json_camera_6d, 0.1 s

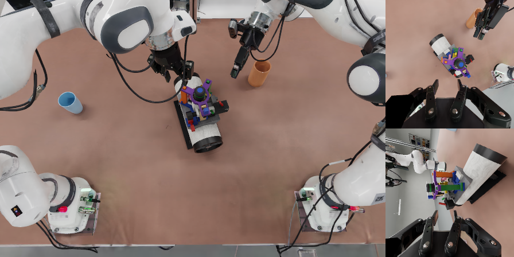R 160 -207 879, -42 89 16, 23 -7 97, 44. L -51 -153 734, 16 40 90, 93 24 -27, 54. Camera 1038, 0 -35 -94
{"right": {"position": [0.160, -0.207, 0.879], "rotation": [-0.878, -0.446, 0.175, 0.227, -0.066, 0.972], "gripper": 0.044}, "left": {"position": [-0.051, -0.153, 0.734], "rotation": [0.326, -0.883, 0.339, 0.932, 0.240, -0.270], "gripper": 0.054}}

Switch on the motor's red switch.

{"right": {"position": [0.160, -0.207, 0.879], "rotation": [-0.878, -0.446, 0.173, 0.226, -0.068, 0.972], "gripper": 0.044}, "left": {"position": [-0.105, -0.141, 0.724], "rotation": [0.243, -0.917, 0.315, 0.933, 0.131, -0.336], "gripper": 0.054}}
